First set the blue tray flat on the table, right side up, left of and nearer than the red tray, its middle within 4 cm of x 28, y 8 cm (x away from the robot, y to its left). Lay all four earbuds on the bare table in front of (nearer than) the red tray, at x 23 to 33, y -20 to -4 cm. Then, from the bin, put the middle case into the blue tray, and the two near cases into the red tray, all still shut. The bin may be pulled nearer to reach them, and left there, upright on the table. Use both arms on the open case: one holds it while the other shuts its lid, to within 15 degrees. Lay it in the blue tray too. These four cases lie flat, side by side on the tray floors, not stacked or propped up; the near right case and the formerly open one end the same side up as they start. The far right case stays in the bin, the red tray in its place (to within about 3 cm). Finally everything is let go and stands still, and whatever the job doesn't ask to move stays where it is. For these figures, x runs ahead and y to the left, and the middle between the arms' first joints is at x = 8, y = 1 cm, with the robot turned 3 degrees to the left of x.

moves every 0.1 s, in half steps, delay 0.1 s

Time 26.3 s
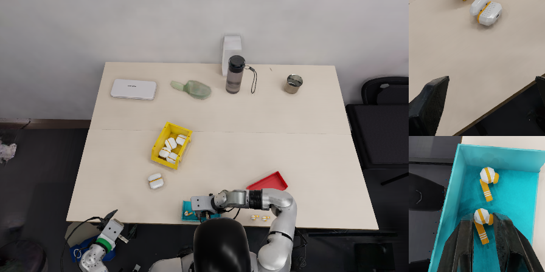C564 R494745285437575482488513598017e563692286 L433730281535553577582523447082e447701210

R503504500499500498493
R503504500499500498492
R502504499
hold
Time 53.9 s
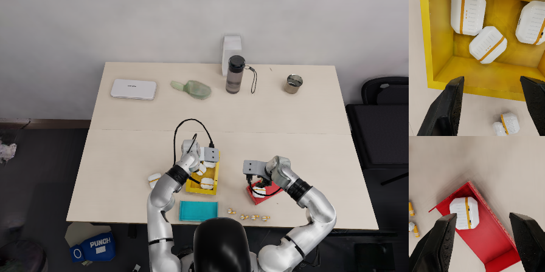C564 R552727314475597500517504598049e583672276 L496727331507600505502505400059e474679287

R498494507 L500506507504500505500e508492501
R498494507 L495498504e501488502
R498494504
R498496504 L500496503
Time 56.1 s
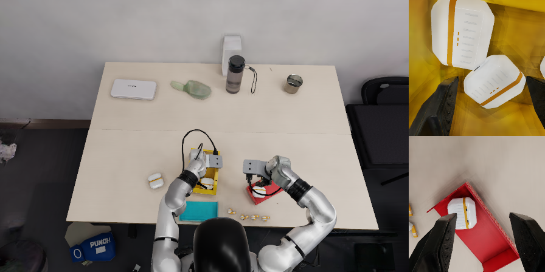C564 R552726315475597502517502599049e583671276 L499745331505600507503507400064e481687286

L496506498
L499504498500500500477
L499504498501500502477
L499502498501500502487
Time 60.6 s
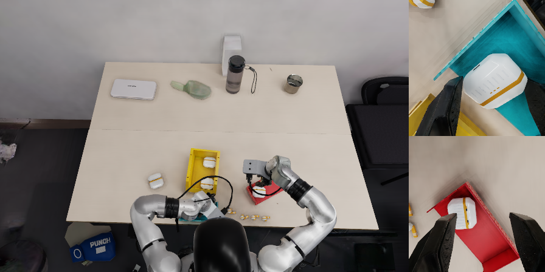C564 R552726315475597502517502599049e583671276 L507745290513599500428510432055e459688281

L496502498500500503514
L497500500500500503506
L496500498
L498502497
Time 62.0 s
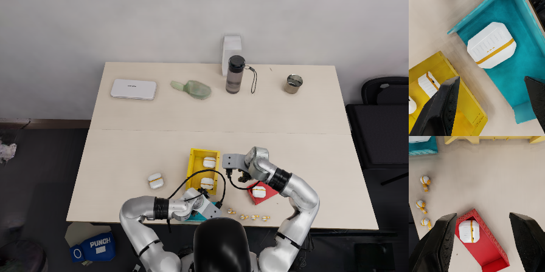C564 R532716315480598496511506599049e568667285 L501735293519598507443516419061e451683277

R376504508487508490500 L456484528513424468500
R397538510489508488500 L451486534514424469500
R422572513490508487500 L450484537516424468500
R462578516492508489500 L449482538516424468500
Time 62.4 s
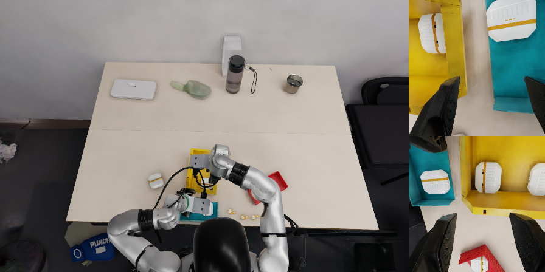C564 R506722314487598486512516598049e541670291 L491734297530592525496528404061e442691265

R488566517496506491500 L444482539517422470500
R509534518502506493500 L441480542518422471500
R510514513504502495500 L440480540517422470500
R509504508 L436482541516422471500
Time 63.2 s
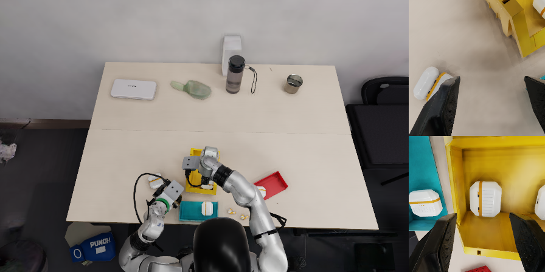C564 R504730316490598485515517597049e532676289 L470731308517572567584525452061e447712249

R504502502 L438496521504424469500e522520499
L451504514504428465500
L449510516508428467500
L457512512508444477506e529522488
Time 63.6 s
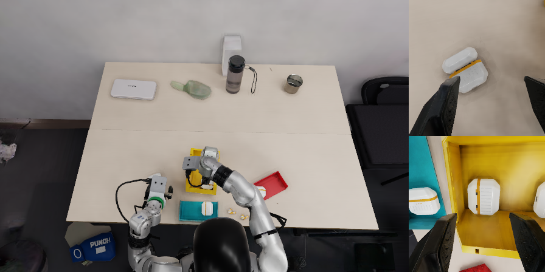C564 R504730316491598485515516598049e532676289 L460732312497568573600508497061e453717247

L464512509505458486506e505506484
L485508504502480493500
L504506502501494494500
L508506497
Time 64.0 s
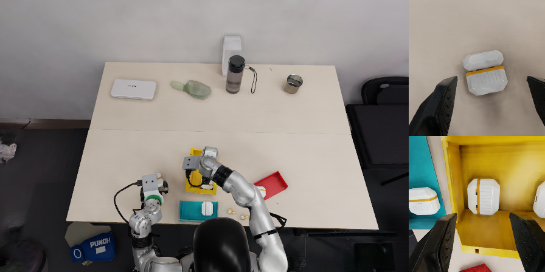C564 R504730316491598485515516598049e532676289 L454732314487566574599502516066e456719246

L506506495
L506506495
L508504497
L506502498
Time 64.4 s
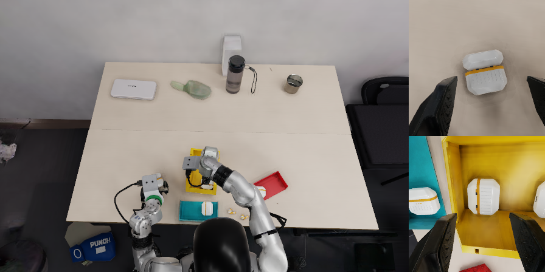C564 R504730316491598485515516598049e532676289 L455733314487566574599501516066e456719246

L503502498
hold
hold
hold
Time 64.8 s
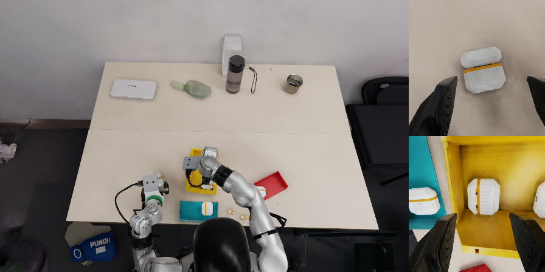C564 R504730316491598485515516598049e532677289 L455733313487567574599501516066e455719246

hold
R503518498500498500500
R508536497500496500500
R506552498
R501560502
R498550504
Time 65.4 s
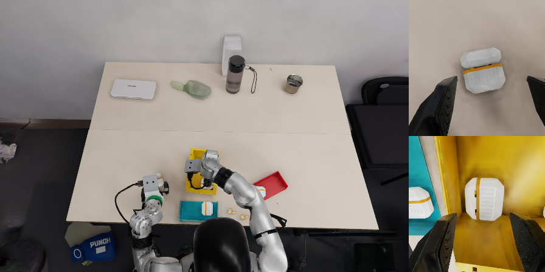C564 R505739315492598483513518598049e533681289 L455733313487566574599501516066e455719246

R500534507
R500516507
R501506504
hold
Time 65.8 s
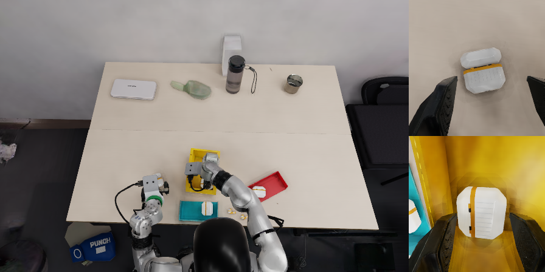C564 R505743315491598484513517598049e531684288 L455733313487566574599501516066e455719246

hold
R502498509509498498500
R504496515519498498500
R499494516523498498500
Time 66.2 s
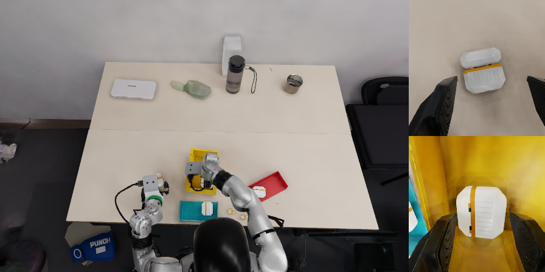C564 R506743317492599490513511598049e532684288 L455733313488566574599501516066e455719246

R494494512523500498500
R492496503513500500500
R494498499
R496498498
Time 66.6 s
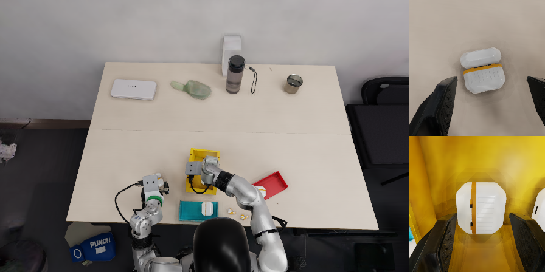C564 R507743320494600500513501599049e535683289 L455733313488566574599501516066e455719246

R495500496
R494500495
R495498496
R495498496
R498500497
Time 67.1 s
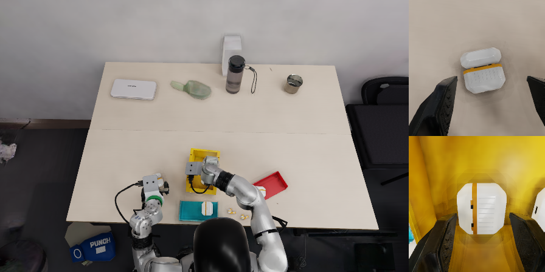C564 R506743319493600500513501599049e535683290 L455733313488566574599501516066e455719246

hold
hold
hold
hold
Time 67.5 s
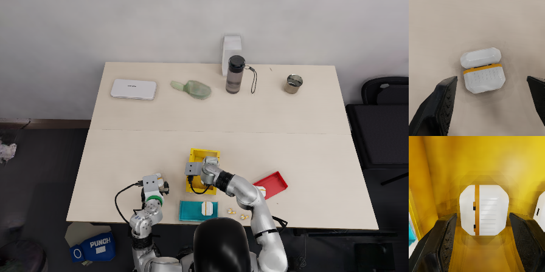C564 R506743319493600499513501599049e536683290 L455733313488566574599501516066e455719246

R498498501501500502505
R497498500501498504505
hold
hold
R497510500
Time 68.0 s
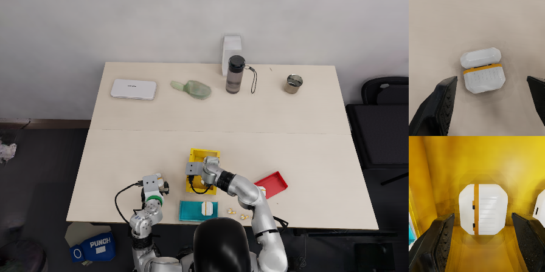C564 R506742319491600500512501599053e536684290 L455733313488566574599501516066e455719246

R498522501
R498518501
R502508503
R504502505
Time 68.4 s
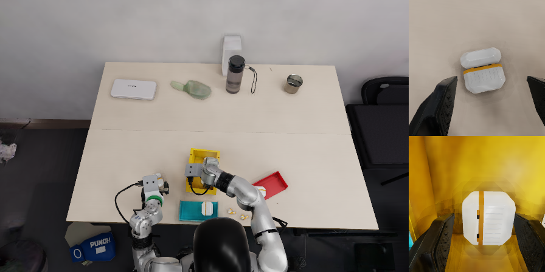C564 R505745318490600499512503599053e536685289 L455733313488566574599501516066e455719246

R502502503
R502500503
hold
R502502503502500499476
R501502502502500499476
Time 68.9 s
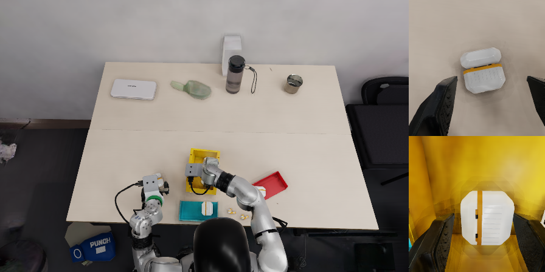C564 R505745319491600499512502599044e536685289 L455733313488566574599501516066e455719246

R500502500502500499486
R500502500502500499486
R501502502500500500486
hold
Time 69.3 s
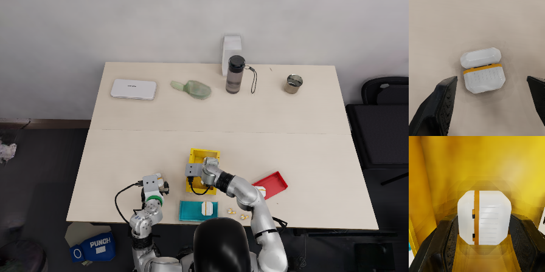C564 R505745319491600499512502599044e536685289 L455733313488566574599501515066e455719246

R496484501
R493468500
R487430500
R482400499
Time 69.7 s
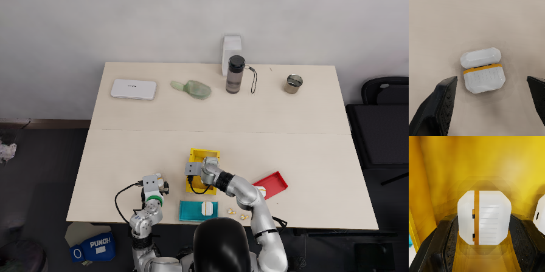C564 R505742320492600501512500599044e536682290 L455733313488566574599501515066e455719246

R499392496498498501490
R518396491496494501490
R568436487496486501490
R600470480497476500490
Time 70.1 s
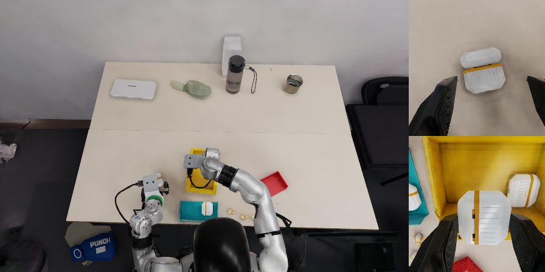C564 R509722321491600501510500600044e543671290 L455733313488566574599501516066e455719246

R621492474497468500490
R616498471497464500490
R614498472497462502490
R616498478498462501490
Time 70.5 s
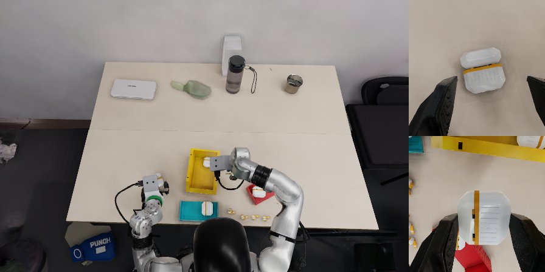C564 R534722318492600499495501600044e565667287 L455733313488566574599501515066e455719246

R616498481498462501490
R617498482500462500490
R618500484500464500490
R622502486500464500490
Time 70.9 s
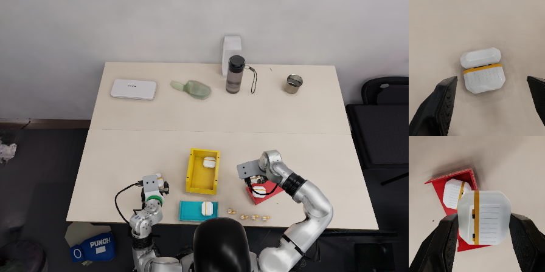C564 R557722314493600497476502597044e580667277 L455733313488566574599501515066e455719246

R598540491501466502490
R575574494501466502490
R540574500501472502490
R524552505504482502490
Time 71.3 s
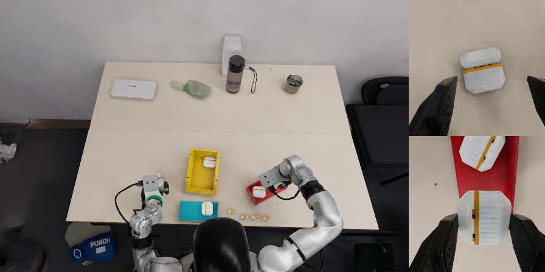C564 R572733312494600493458503591044e585670272 L455733313488566574599501515066e455719246

R509522506504492502490
R505506504
R501498504
hold
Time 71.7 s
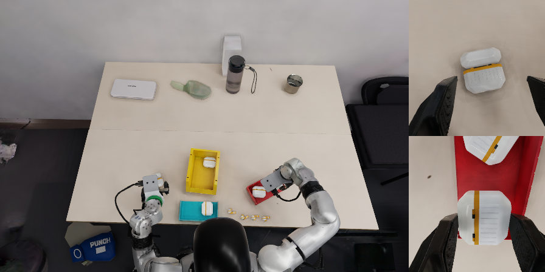C564 R573737312494600495454502589044e585672273 L455733313488566574599501515066e455719246

hold
hold
hold
hold
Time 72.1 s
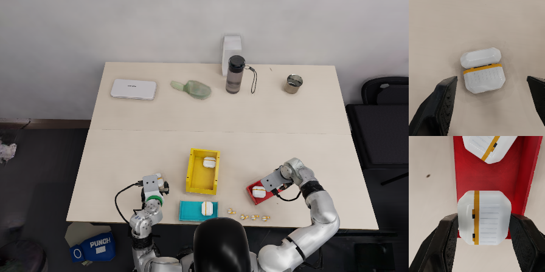C564 R574737313494600495454502589044e585672273 L455733313488566574599501515066e455719246

hold
hold
hold
R500520497
R499542496
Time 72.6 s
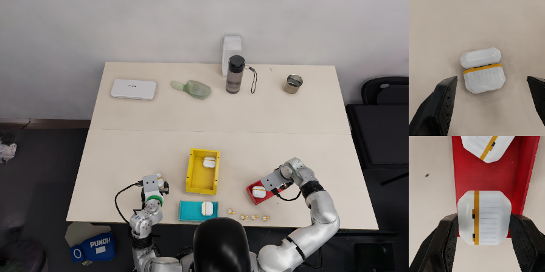C564 R574737312493600495455502589044e584673273 L455733313488566574599501515066e455719246

R499552498
R503548500
R504528502
R506510501
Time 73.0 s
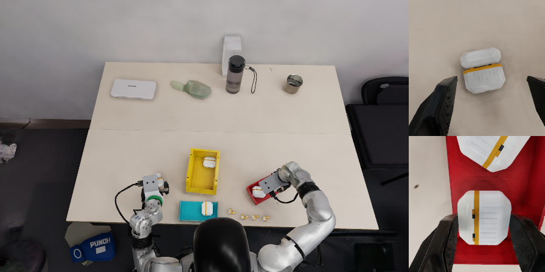C564 R573745312492600495455501589044e584676274 L455733313488566574599501515066e455719246

R503502500
hold
R504502499499500498514
R504500499499500498506
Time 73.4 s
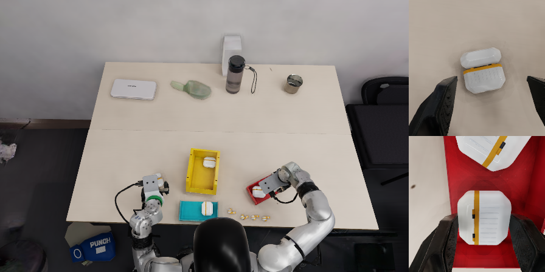C564 R573745312492600495455501589046e584677275 L455733313488566574599501515066e455719246

hold
hold
hold
hold
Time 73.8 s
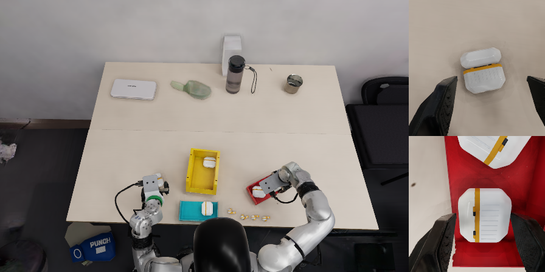C564 R574745312493600495455501589050e584676274 L455733313488566574599501515066e456719246

R498480501 L498508504497490500500
R497462500 L496518508494480499500
R473432498499504508500 L494546515485472496500
R449410496499510518500 L488566517479470496500e514502519
R407416493495520536500 L488564514482478496500e502498513
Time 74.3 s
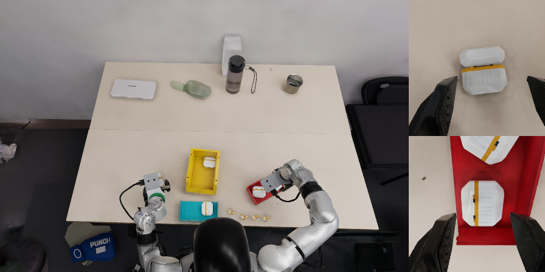C564 R571735313490599496457500590050e585673273 L455739315480572567596500529066e459720248

R379432486492528549500 L491552512489486498500
R361444485492532556500 L497528510496492501500
R358442487493534558500 L500510507
R356444488492534556500 L504500505
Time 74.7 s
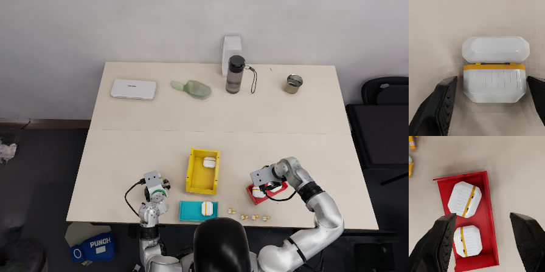C564 R550724311461592497476493597050e585669271 L453746316475575561594502535066e459720249

R358442487492534556500 L504498505
R358442487492532556500 L502498503
R359440486492532556500e490520517 L502498503
R360440487492532556500e485528524 L501500502502500499475
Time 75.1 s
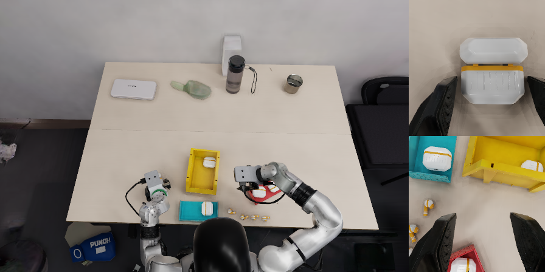C564 R525716309433574505499493600050e584670273 L453746316475575561594502535066e460720250

R363436488492532556500 L501502502502502499475
R386444491496526548500 L501502502500502500487
R407458490494522539500 L499502498500500500488
R442476493496514525484 L499502498497500500488
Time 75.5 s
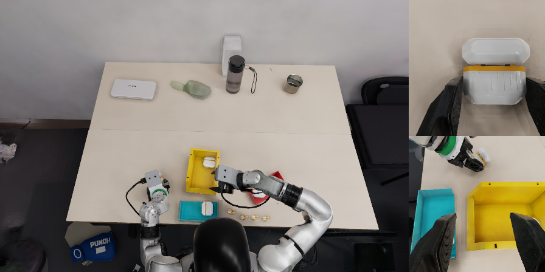C564 R504708308417554516518498598050e581675278 L454746317476575562594501535054e460720250

R464484495498508517484 L499502498499500498488
R479494498498506511474
R479498496498504511481
R481500494498504511475
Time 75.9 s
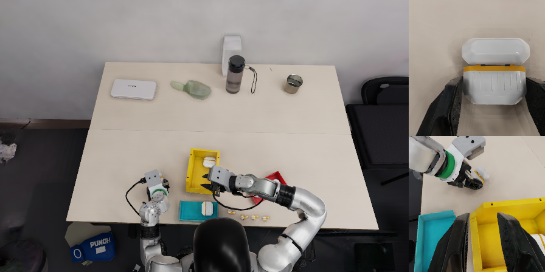C564 R499707308415548519522500597022e579677280 L454746317476575562594501535054e460720250

R482500496500502510483
R486498495500500507500
R492496496
R499496498
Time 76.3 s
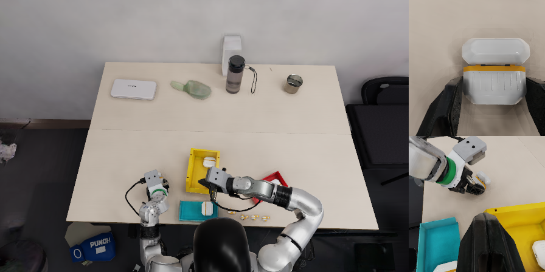C564 R497708307413545521524502597000e578679280 L453746317476575562594501535054e460720250

R498496497
R498496497
R498496497
R498496497
R499496498
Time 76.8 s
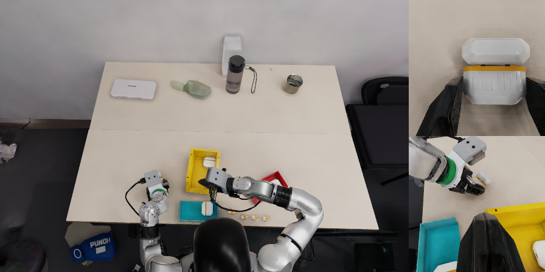C564 R497708307413545520524502597000e578679280 L453746317476575562594501535054e460720250

hold
hold
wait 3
L502484499
L502466499
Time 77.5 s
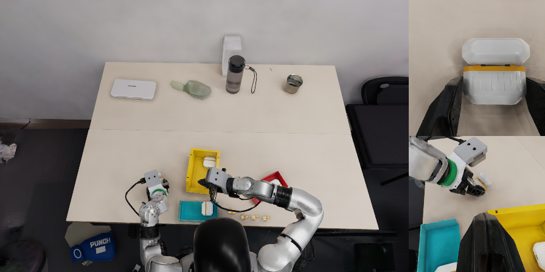C564 R497707307413544520524502597000e578680280 L453746317476575561594501535054e460720250

L513436498501510502490
L524412502506522501490
L539418496506548501490e457470522
L548434491504568499490e426454505
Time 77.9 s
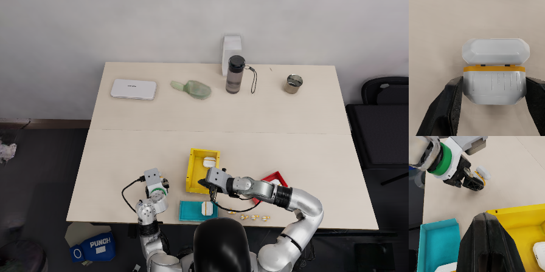C564 R497707307413544520524502597000e578680280 L456735315483576563597502524054e458717254

L562446486503578498490
L581454484500582493490
L575452484502582496490
L570452483503580498490
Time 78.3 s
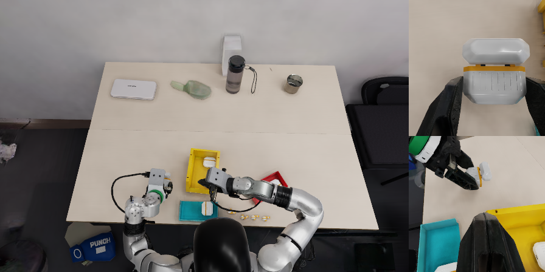C564 R497707307413544520524502597000e578680280 L466727312515576563597501475054e446708255

L565456484503578498490
L556454485503576500490
L553464488504574502490
L554474489507572500490
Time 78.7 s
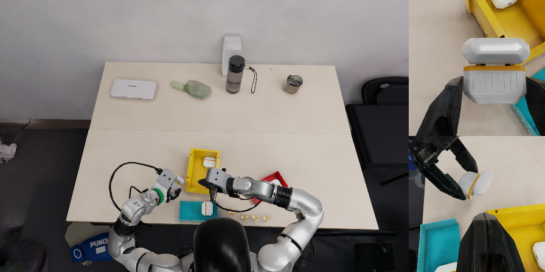C564 R497707307413544520524502597000e578680280 L477720308543577547574499433054e439697256

R485506504 L547492492506558498490
R468510507 L534498499509542498490
R460516510 L515498506507522500490
R462518516 L502492513508508501490
